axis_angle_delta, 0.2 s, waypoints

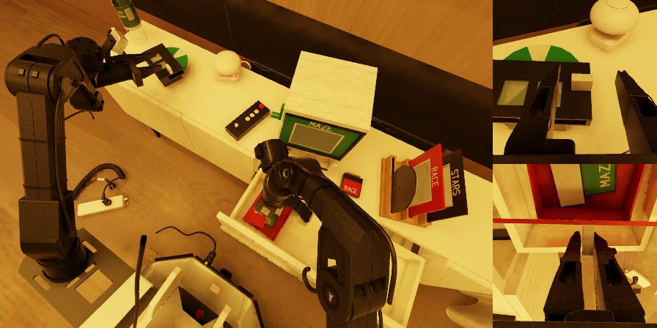R 338 -6 292, 0 6 -100, -100 3 0, 8. L 491 494 399, 91 -33 -26, -35 -94 0, 44. Camera 183 -33 919, 32 21 -92, 54 -84 0

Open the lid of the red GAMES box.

right position: -0.2 2.0 -0.4; rotation: -0.84 -0.03 0.54 1.4; gripper: 0.4
left position: 0.0 0.0 0.0; rotation: -0.07 0.99 -0.15 0.1; gripper: 4.4
